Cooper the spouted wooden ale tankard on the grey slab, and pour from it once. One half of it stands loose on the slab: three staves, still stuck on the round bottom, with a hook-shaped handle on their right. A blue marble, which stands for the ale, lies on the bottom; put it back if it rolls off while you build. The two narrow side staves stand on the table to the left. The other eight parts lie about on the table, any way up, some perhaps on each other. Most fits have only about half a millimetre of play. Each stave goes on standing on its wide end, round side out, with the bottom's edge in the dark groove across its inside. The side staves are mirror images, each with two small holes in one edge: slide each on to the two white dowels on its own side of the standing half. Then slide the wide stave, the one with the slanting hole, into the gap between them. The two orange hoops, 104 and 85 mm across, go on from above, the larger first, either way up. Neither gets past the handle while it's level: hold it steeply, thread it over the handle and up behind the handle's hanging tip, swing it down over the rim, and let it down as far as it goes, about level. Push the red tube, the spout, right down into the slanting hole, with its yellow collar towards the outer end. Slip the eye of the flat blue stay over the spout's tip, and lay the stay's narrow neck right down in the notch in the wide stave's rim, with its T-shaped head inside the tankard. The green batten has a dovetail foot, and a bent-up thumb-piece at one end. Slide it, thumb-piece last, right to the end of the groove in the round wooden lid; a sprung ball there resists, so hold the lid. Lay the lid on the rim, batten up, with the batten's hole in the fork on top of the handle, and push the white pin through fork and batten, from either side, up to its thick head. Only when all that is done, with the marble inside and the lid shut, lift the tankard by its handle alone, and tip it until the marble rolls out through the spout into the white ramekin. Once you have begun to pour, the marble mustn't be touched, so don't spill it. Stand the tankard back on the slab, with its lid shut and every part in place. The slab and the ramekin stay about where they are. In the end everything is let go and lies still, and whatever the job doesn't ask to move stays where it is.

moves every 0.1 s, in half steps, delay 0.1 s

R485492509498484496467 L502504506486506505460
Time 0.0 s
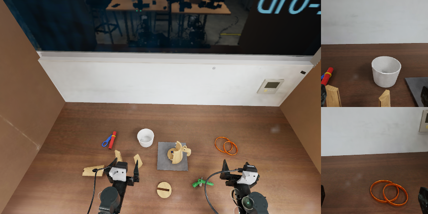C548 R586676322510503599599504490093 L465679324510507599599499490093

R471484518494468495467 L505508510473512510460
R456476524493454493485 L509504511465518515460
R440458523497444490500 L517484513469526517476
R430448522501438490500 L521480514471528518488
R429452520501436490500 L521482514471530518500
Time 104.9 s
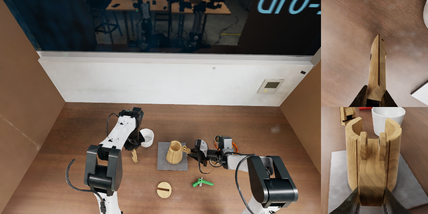C548 R540705345410535527529500596020 L469698345491599492587512548012

L576482516498554496490
L578484520500554496490
L580484521500554496490
L578486524502554496490
L576486526504552498490
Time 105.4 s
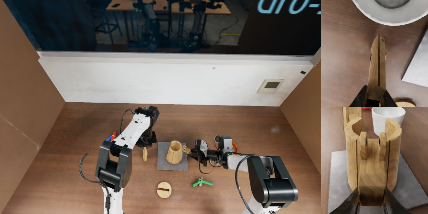C548 R540705345410535527529500596020 L484697348489599494598511516012

L575488530506552499490
L575490532508552499490
L548490524506538501490
L540492525508534503490
L538490527510532505490
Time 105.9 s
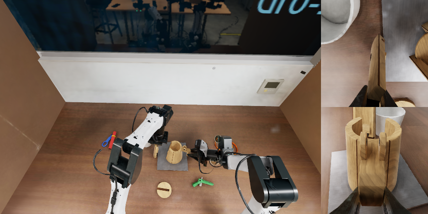C548 R540705345410535527529500596020 L497697352490600499599509487012

L538490527510530505490
L538496519508522503490
L531498513506516503490
L527498510506510503490
L527498510506508501490
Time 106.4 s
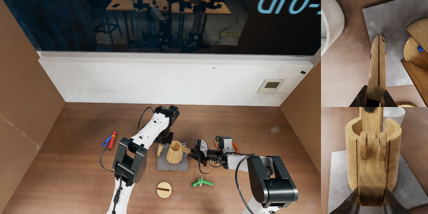C548 R540705345410535527529500596020 L503699354489599501596511473012

L523494512508506501490
L521494512508504501490
L523494510508504501490
L525494508506502499490
L523492508506502499490
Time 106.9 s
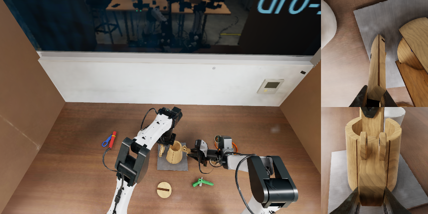C548 R540705345410535527529500596020 L506700354488599502595512471012

L517492511506500499490
L513490511506500499490
L513488511508500499490
L513488511508500499490
L513490511506500499490
L509490509
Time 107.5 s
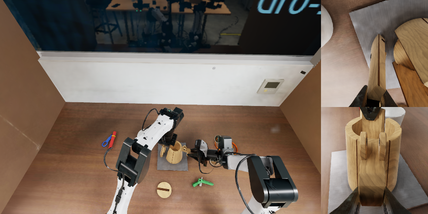C548 R540705345410535527529500596020 L508700354489599503594512469012

L504494506
hold
hold
hold
hold
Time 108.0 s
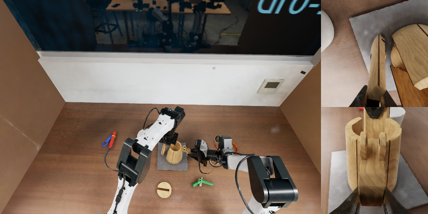C548 R540705345410535527529500596020 L509699355489599505595512470012

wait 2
L500504496500496502490
L501508494500494502490
L501512490500492502490
L499516486498490504490
L499518486496490504490
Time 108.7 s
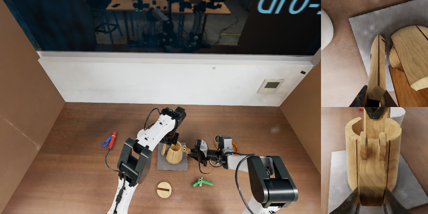C548 R540705345410535527529500596020 L510699355488599506595513473012

L499518484496492504490
L503518484496494502490
L505518484
L507516483
L507514485
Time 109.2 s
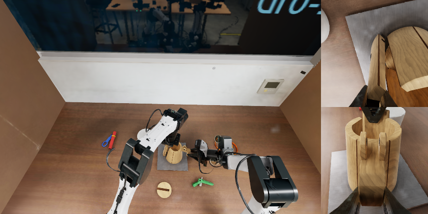C548 R540705345410535527529500596020 L511699354488599507596513476012

L505514488
L505512490
L507506491
L509504493496500498490
L511502493
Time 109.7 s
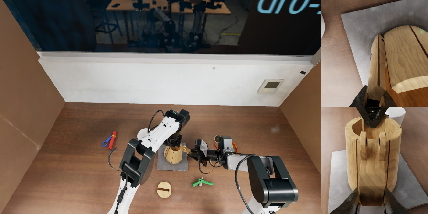C548 R540705345410535527529500596020 L513700353487599506596514477012

L509500493
L509500493
L509498493
L513500491496500494490
L517500491496500494490
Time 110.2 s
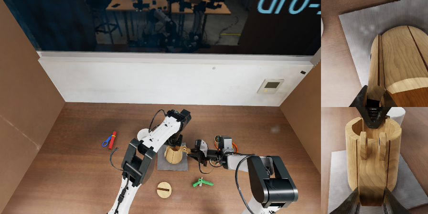C548 R540705345410535527529500596020 L514700353486599506596515477012

L521502488495500492490
L523502488495500492490
L517502489498500494490
L511500491
L507500491498502498490
